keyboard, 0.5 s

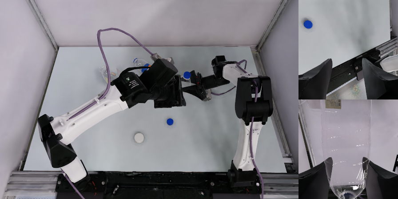R 132 822 572, -91 41 -2, 3 0 -100, 52. L 83 677 400, 54 72 44, 84 -49 -22, 47. Camera 959, -1 86 52, 100 2 0

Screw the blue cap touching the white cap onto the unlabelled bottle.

R> d1 f2 z28
